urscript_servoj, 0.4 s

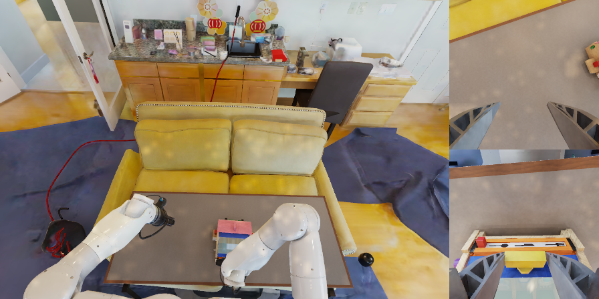R joints -154 94 132 -126 8 36 37, 299 -1 279, 38 0 -92, 3 100 1, 44. L joints -72 -16 80 -113 -113 55 13, 417 326 410, 33 -10 -94, -31 -95 0, 59. Camera -59 54 1451, 67 1 -74, 5 -100 3
servoj([-2.6873, 1.6443, 2.3026, -2.1939, 0.1445, 0.6251, 0.6376]) # right
rq_move(115) # right
servoj([-1.2536, -0.2741, 1.3907, -1.9737, -1.9758, 0.9556, 0.2304]) # left
rq_move(68) # left

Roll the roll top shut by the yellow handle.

servoj([-2.7040, 1.6651, 2.2897, -2.1953, 0.1354, 0.6512, 0.6334]) # right
rq_move(136) # right
rq_move(66) # left
